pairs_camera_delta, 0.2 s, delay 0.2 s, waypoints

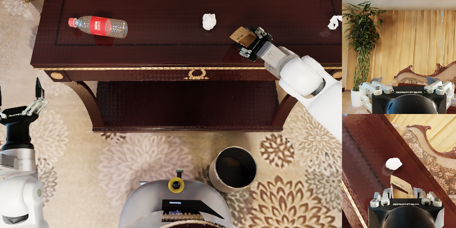R 240 -264 879, -29 -58 76, 55 -75 -36, 52. L -404 -89 689, -16 -95 27, 99 -16 -1, 103. Camera 785, 0 -37 -93

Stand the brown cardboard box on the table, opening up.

R: position x=-53 y=-32 z=-33 rotation rx=+4.5 ry=+4.4 rz=-33.8 grip=-40
